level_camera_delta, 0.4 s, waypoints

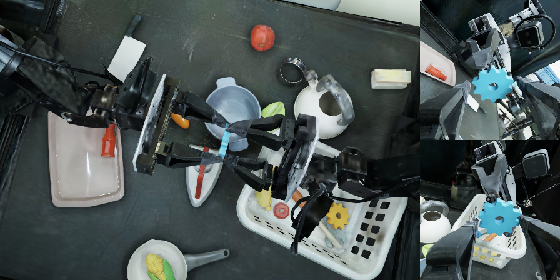R 19 517 83, 97 1 -24, -23 -29 -93, 51. L 35 511 76, -98 -1 21, 13 -82 56, 59. Camera 753, 1 99 16, 100 -1 0

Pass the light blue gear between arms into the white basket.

R500500500500500500496 L496501502500500499501
